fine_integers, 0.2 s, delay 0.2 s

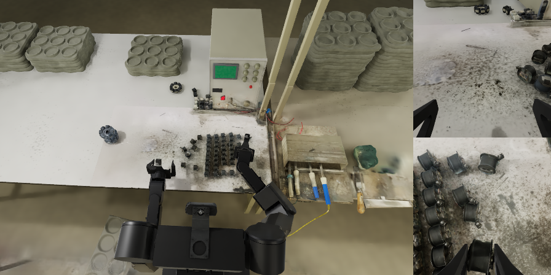R 528 -199 82, 56 -11 -82, -18 -98 0, 26. L 453 233 93, 95 1 -32, 0 -100 -2, 99. Camera -95 -35 1268, 51 3 -86, 3 -100 -1
52795,-19912,8244,29353,-2705,9117,2556,45310,23301,9266,-25428,229,-18155,9890

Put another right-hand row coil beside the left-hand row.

52610,-16021,8625,29483,-1941,9266,1212,45310,23301,9266,-25428,229,-18155,9889
